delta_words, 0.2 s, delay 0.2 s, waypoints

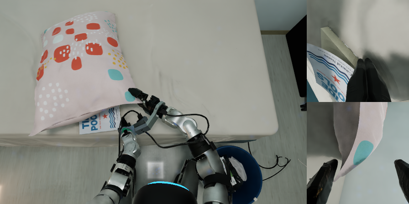R -71 670 231, -81 22 54, -18 -97 13, 78. L -148 905 183, -30 71 64, 35 70 -62, 0. Camera 915, 0 96 30, 100 0 0

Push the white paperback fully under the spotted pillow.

R away 1 tipaway 0 L left 38 down 2 near 2 tipaway 3 ccw 3 tipleft 3
